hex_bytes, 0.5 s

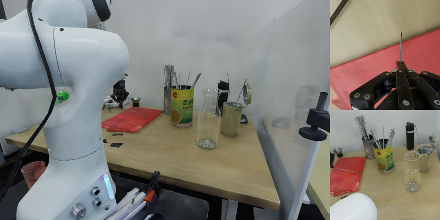R -285 314 1060, 0 100 -1, 67 1 74, 2. Camera 386, 0 31 95, 100 0 0

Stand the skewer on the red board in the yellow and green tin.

7679264BC71A99C905FFF
